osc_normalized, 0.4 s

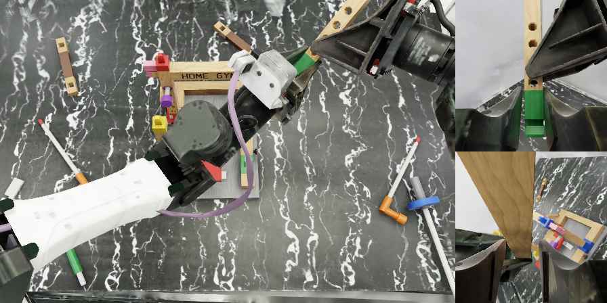R 394 -157 344, 55 82 -15, 53 -48 -70, 38. L 376 -134 325, 68 -68 28, -70 -72 -4, 20. Camera 61 -27 803, 34 0 -94, 4 -100 2

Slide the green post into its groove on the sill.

[0.000, 0.000, 0.000, 0.000, 0.000, 0.000, 0.86, 0.000, 0.000, 0.000, 0.000, 0.000, 0.000, 0.86]
